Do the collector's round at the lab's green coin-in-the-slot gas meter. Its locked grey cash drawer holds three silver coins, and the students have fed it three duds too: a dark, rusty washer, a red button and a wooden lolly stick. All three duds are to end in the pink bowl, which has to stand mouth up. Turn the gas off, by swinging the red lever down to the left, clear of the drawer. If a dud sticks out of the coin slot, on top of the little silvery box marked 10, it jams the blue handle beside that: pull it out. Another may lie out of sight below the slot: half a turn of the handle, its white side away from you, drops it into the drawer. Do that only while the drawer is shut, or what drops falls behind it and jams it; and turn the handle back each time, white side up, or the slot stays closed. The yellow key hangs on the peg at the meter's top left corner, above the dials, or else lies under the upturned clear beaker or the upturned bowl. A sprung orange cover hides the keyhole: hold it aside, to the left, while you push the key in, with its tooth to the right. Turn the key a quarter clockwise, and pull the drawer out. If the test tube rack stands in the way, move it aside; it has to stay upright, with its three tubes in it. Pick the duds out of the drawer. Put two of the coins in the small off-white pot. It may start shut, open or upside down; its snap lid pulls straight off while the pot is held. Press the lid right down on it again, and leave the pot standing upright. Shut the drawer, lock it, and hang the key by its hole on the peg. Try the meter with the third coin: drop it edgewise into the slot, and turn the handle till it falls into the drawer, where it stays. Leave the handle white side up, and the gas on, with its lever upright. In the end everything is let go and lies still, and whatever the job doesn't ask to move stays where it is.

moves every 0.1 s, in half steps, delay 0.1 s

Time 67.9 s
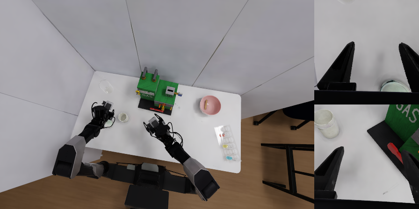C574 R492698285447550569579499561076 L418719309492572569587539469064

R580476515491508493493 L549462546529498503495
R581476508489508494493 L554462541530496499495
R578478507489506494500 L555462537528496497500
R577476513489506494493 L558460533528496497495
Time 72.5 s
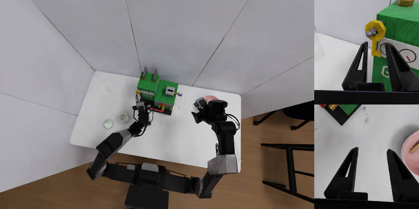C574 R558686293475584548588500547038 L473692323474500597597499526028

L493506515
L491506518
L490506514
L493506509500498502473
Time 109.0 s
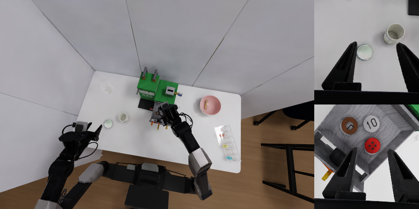C574 R515700291479587545590499544041 L418681274514565575598500482058

R499528506
R501520504
R500516502
R498516502
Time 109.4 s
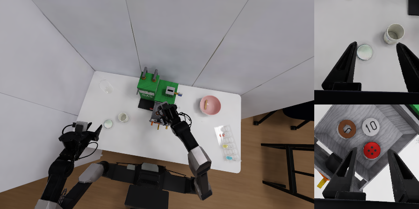C574 R515704292479587545590499544041 L418681274514565575598500482058

R498518502
R498510502
R500512500
R500516500
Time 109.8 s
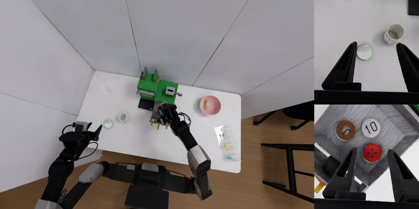C574 R515706293479587545590499544041 L418681274514565575598500482058

R502514498
R502506498
hold
hold
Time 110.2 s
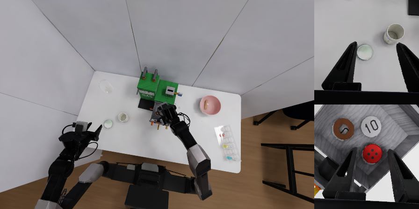C574 R515708293479587545590499544041 L418681274514565575598500482058

hold
hold
R500500500500500500474
R500500500500500500474
R500500500500500500485
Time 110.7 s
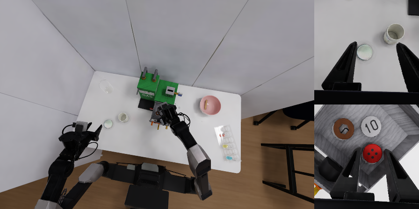C574 R515708293479587545590499544028 L418681274514565575598500482058

R500500500498500500490
R500500500498500500490
R500500502500500500490
R500490500
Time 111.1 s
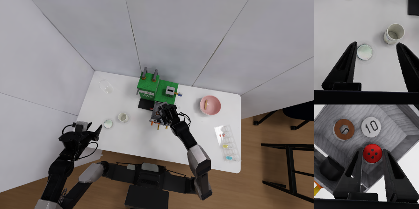C574 R515707293479587545590499544026 L418681274514565575598500482058

R500474500
R498464502
R498462502
R498480502
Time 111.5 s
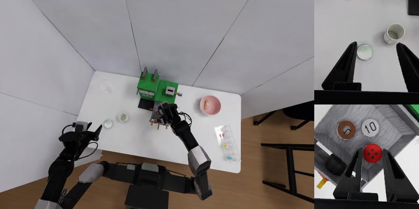C574 R515702293479587545590499544026 L418681274514565575598500482058

R496496503
R498506500
R498504498
hold
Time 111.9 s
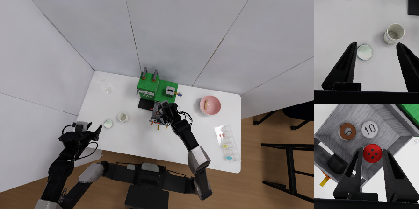C574 R515701293479587545590499544026 L418681274514565575598500482058

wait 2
R526488512500510500490
R553480523500520502490
R573482532502526502490
R581492533502526500490
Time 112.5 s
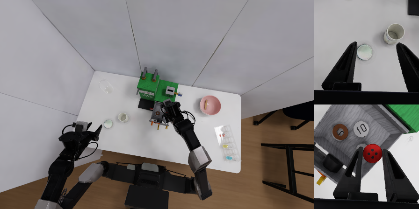C574 R520698295481587546593500538026 L418681274514565575598500482058

R578496529500524498490
R578500529500522500490
R576508531500520500490
R576516529498518500490
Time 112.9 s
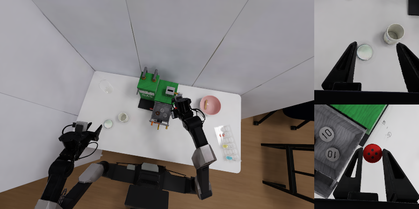C574 R534697300488586549597500524026 L418681274514565575598500482058

R578514527500518500490
R579514525500518500490
R578514519500518500490
R578512519500516500490
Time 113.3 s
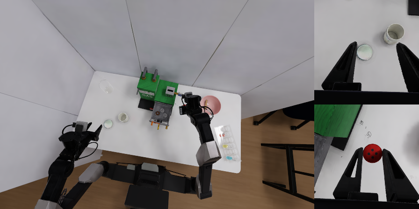C574 R548700305494587550599499512026 L418681274514565575598500482058

R580512515500516500490
R580512515500516500490
R579516513500516500490
R580518515500516500490
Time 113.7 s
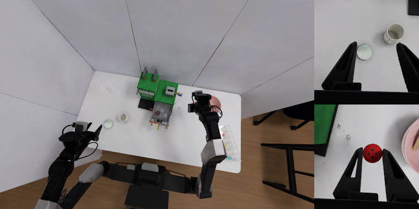C574 R562702308500586551600499502026 L418681274514565575598500482058

R578522515500514500490
R576524517500514500490
R576528517500514500490
R574530520500512500490
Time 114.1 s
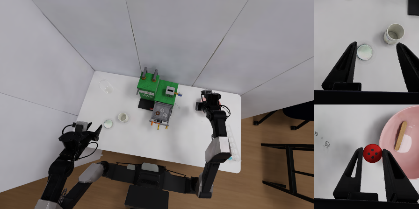C574 R576706311504586551600499493026 L418681274514565575598500482058

R574532518500512502490
R569530514500510502490
R563528510498510500490
R550522510500508500490
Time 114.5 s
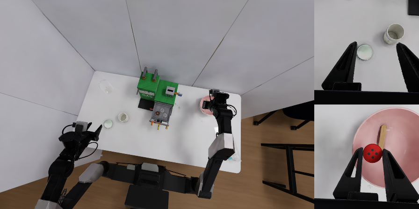C574 R588710314508586551599499486026 L418681274514565575598500482058

R529516505
R523514502498504500490
R523512502
R523512502
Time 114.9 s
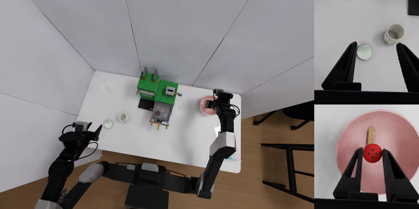C574 R594713315509586551599499483026 L418681274514565575598500482058

R520512501500504500490
R518510501
R516508501
R518502501
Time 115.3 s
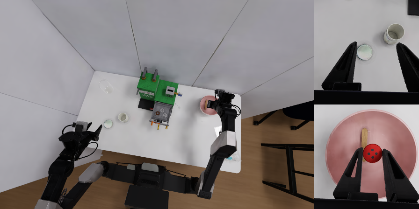C574 R598715315510586550598499481026 L418681274514565575598500482058

R516504501500502500490
R511504502
R504504501
R502504500
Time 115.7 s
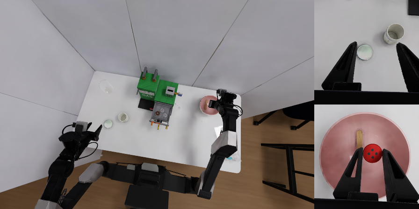C574 R600715316511586550598499480026 L418681274514565575598500482058

hold
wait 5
R500522500496500501490
R500544500492500503490
R498556498489500504490
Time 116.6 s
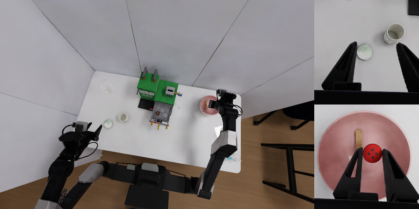C574 R600717316511586549598499480026 L418681274514565575598500482058

R500556498488500502490
R498548500490500502490
R498530500
R498524500
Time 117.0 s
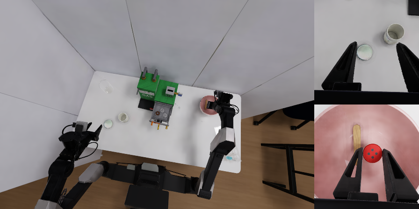C574 R600726316509590543598500480026 L418681274514565575598500482058

R498520500496500501490
R498514500
R498514502498500500490
R498520500496500501490
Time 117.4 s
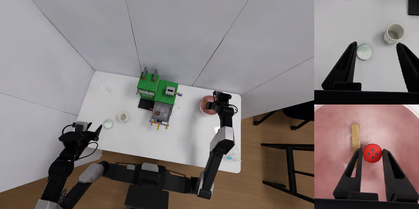C574 R600729315509590542598500480026 L418681274514565575598500482058

R500520500
R500518500496500499490
R500510500498500498514
R498504502500500500512
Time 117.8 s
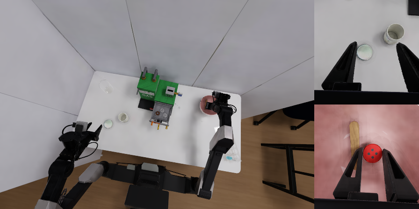C574 R600732315508591540598500480027 L418681274514565575598500482058

R498500502500500500508
hold
hold
hold
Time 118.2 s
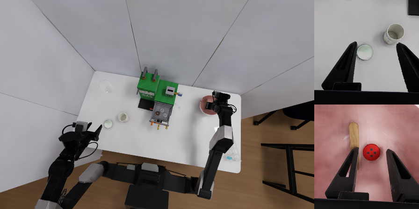C574 R600732316508591540598499480037 L418681274514565575598500482058

hold
hold
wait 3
R499470496504500499500
R499440492508500499500
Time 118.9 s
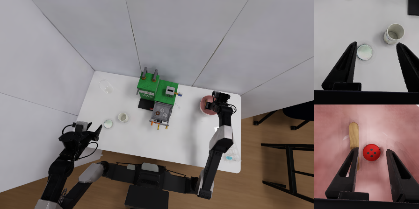C574 R600732315508591540598500480037 L418681274514565575598500482058

R486404490514498498500
R472382491517498495500
R446408493513496496500
R427440498508492499500
